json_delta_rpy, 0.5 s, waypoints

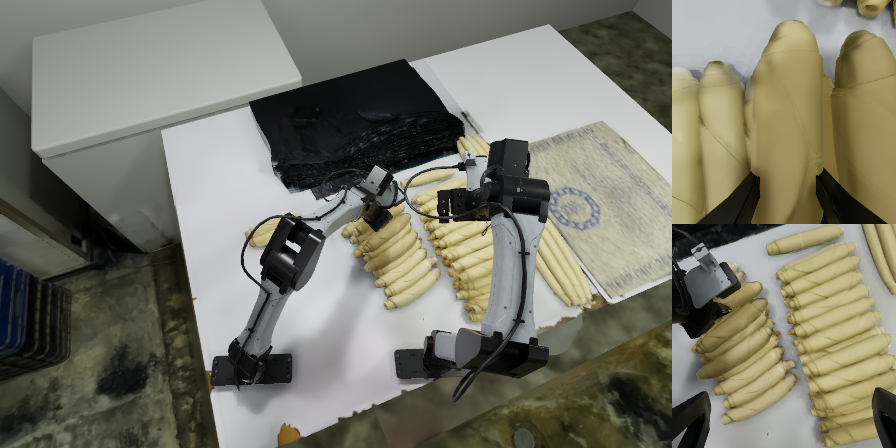R 280 -267 311, 47 2 -88, 4 -100 0, 98. L 408 -126 51, 26 -36 -89, -82 -57 -1, 29. Camera -129 26 985, 49 -2 -87, -4 -100 0

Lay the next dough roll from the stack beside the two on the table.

{"right": {"position": {"x": -0.1, "y": 0.1, "z": 0.0}}, "left": {"position": {"x": -5.7, "y": 11.5, "z": 56.8}, "rotation": {"roll": -2.6, "pitch": -1.7, "yaw": -0.1}, "grip": 0.27}}
